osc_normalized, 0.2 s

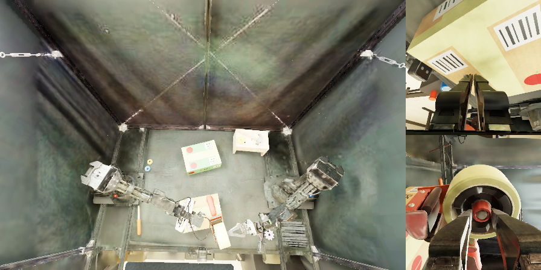R -219 -114 234, -31 95 -8, -2 7 100, 23. L -158 47 116, -17 -47 -87, 94 -35 1, 0. Camera -175 8 1137, 44 0 -90, 2 -100 1

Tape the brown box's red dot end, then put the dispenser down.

[-0.008, -0.023, -0.083, 0.109, -0.063, -0.086, 1.00, 0.003, -0.001, -0.047, 0.002, 0.001, 0.005, 1.00]
